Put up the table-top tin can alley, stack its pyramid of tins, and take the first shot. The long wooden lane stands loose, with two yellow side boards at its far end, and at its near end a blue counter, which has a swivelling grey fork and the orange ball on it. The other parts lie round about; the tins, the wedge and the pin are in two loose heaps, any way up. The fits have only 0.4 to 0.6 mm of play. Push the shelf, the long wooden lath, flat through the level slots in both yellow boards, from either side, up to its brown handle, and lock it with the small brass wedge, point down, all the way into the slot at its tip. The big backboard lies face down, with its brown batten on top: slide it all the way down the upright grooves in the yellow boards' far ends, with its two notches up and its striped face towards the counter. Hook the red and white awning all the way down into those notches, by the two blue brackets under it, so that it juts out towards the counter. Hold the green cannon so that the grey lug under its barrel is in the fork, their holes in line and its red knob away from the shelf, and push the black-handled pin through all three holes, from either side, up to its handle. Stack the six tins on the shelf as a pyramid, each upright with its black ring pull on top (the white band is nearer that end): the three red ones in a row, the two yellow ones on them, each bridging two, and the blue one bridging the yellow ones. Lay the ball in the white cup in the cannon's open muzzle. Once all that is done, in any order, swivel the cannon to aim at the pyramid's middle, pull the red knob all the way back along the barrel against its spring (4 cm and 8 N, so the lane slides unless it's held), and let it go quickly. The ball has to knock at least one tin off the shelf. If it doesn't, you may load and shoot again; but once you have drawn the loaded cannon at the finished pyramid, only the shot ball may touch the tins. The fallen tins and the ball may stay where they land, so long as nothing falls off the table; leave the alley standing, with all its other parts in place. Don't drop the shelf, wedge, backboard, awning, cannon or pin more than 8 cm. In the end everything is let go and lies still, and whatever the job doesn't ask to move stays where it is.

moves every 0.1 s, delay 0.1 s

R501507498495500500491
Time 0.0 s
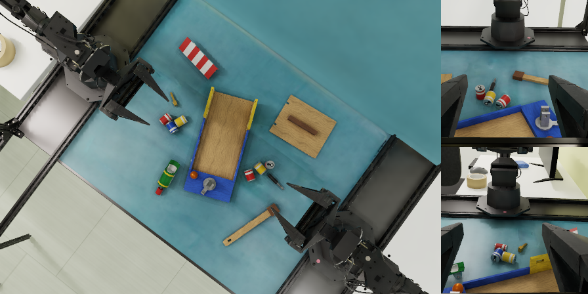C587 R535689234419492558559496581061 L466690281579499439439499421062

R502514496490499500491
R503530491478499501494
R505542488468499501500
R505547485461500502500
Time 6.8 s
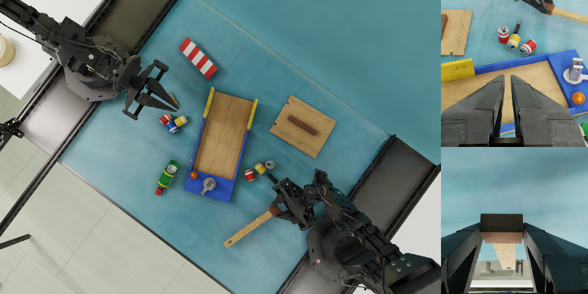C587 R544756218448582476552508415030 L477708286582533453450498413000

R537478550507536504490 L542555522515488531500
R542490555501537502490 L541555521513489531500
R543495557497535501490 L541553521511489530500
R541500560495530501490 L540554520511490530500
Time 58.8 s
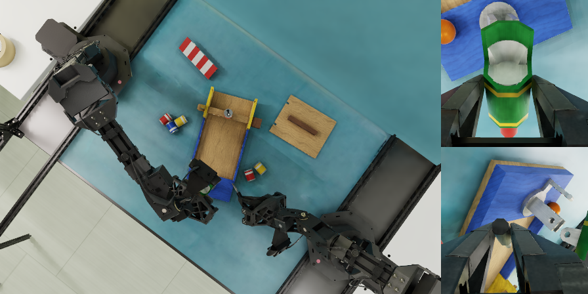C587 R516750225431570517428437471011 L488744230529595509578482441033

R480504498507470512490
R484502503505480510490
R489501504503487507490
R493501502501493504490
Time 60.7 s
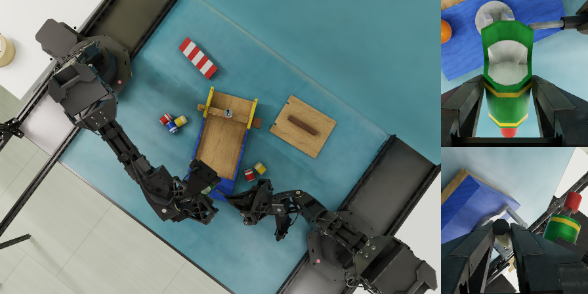C587 R509751225418557496455432442011 L489744229530595508578480440033

R499501498500501500490 L497508503
R498501498 L498507503
R497501498500501501490 L497506503
R497502497501501501490 L498506504
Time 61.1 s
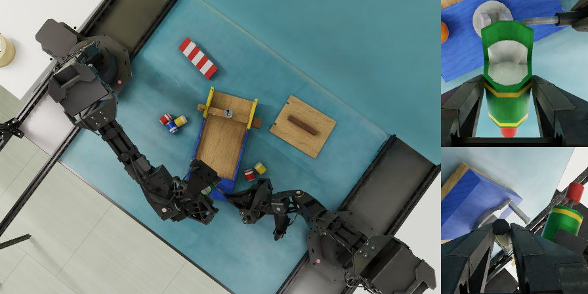C587 R508751226417556499454431443011 L489745229531595507577479440033

R497501497 L497506503
R497501496500501501490 L497505503
R497501496 L496506504
R498502496500501500490 L496505504
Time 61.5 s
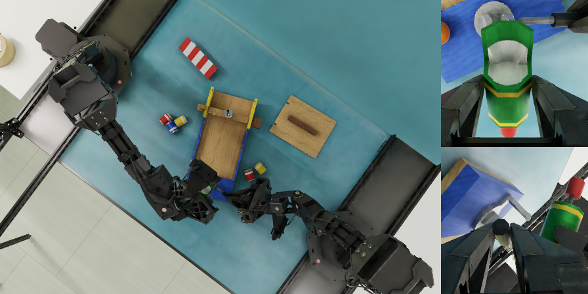C587 R507751227416555501454431444011 L489745229531595507578479441033

R498502497 L496503503
R498502495 L496504503501499502490
R500502495 L496504503503499504490
R500502496 L497505502505499507490
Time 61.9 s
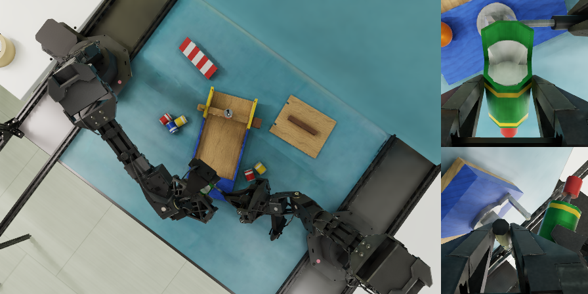C587 R507751227416554502454431444011 L488746230530595508578480441033

R500502496 L500506500507500510490
R500502496 L501506498508499511490
R500501497 L502506499507499510490
R501501498 L501506499505499507490
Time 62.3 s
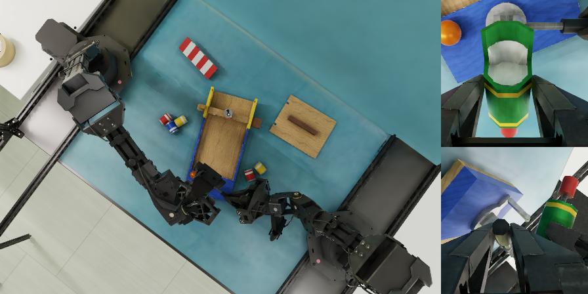C587 R506752227416555502454431444011 L488747230521597516579493440033

L501506499502500503490
L500505499
L500504499
L500505499
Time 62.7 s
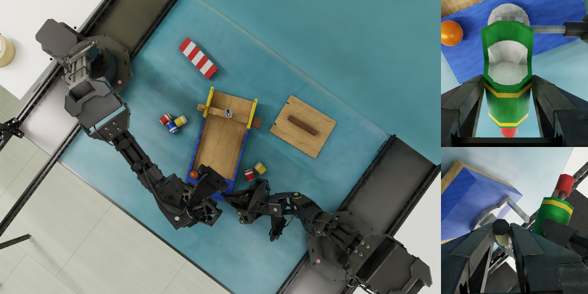C587 R506752227416555502454431444011 L488748230517597518580497440033

L500507500
L500506500
L500505500
L500504500
L499504500
L499504500
L500504500
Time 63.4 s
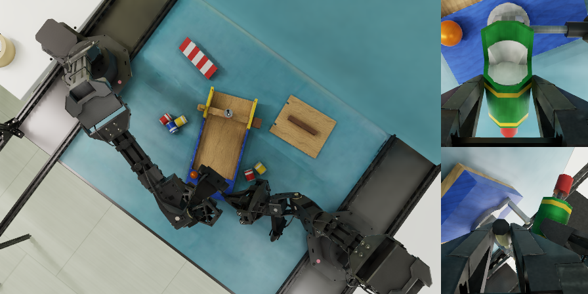C587 R507752226417555502454431444011 L488749230517597518580497440033

L500502500
hold
hold
hold
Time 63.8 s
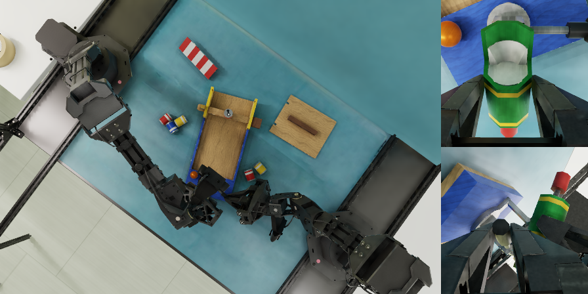C587 R507752226417555502454431444011 L488750230517597518580498439033

R500499500499500499490
R500498499497499496490
R500497499496499496490
R497495501498498497490
R496495503
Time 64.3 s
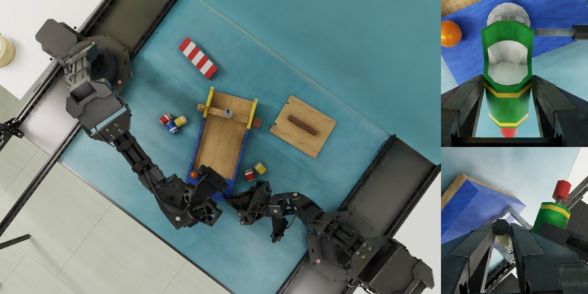C587 R508753225419559498451431446011 L488750230517597518580498439033

R497495505
R498495505
R497495504
R498496504
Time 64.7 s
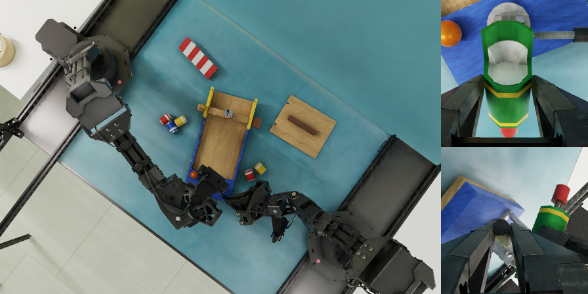C587 R507753224420560496451432446011 L488750230517597518580498439033

R498496504
R498497502
R499499502
hold
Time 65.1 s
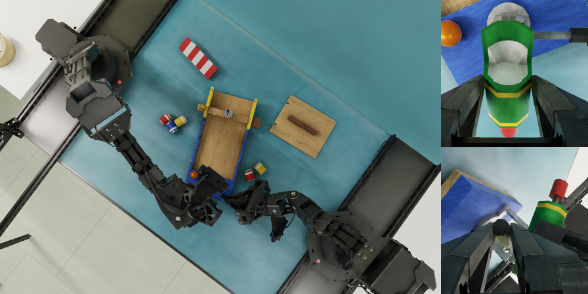C587 R507752225420559497451432446011 L488750230517597518580498439033

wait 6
R500500501500501499490
R499500502
R498499502
R498499501
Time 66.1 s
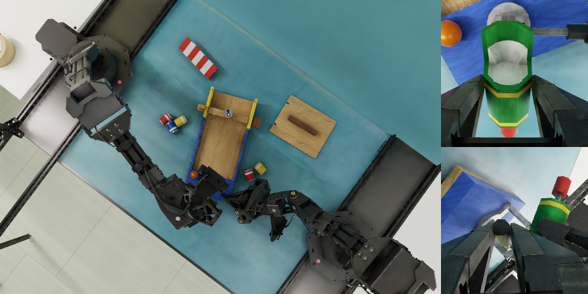C587 R507752226420560498450432446011 L488750230517597518580498439033

hold
hold
R499500500
hold
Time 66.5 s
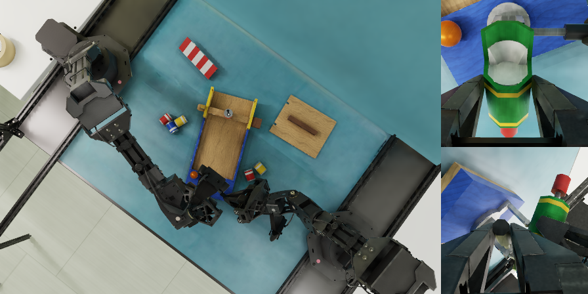C587 R506751226420560498450432446011 L488750230517597518580498439033

R498500501
R498500501
R497500501
R496500502
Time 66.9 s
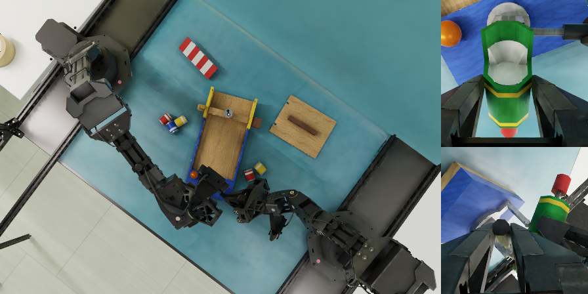C587 R506751226420560498450432446011 L488750230517597518580498439033

R496500502
R496500502
R496500503
R496500503
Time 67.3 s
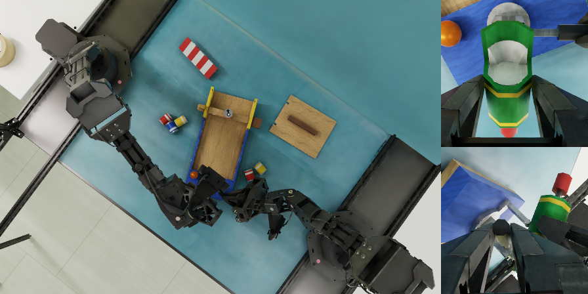C587 R505751227420560498450432446011 L488750230517597518580498439033

R495500504
R494500504
R494500505
R492499506
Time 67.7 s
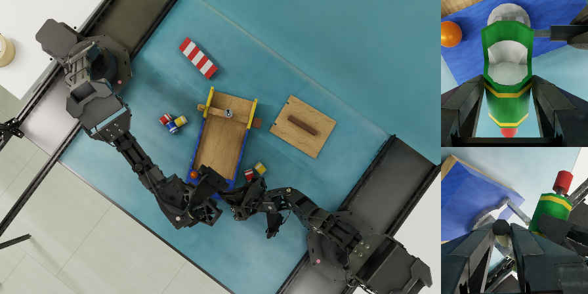C587 R504751228420560498450432446011 L488750230517597519580498440033

R493499505
R493500505
R493500505
R494499504
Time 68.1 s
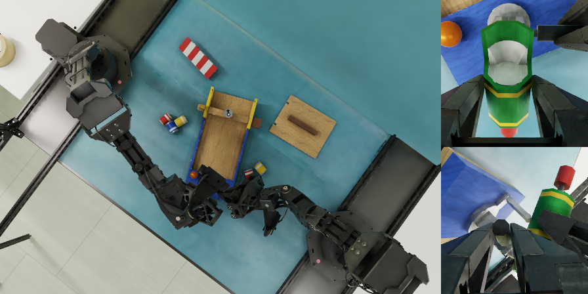C587 R502751230420560498450432446011 L488750230517597519580498440033

R494499504
R493500506
R493500505
R496500503
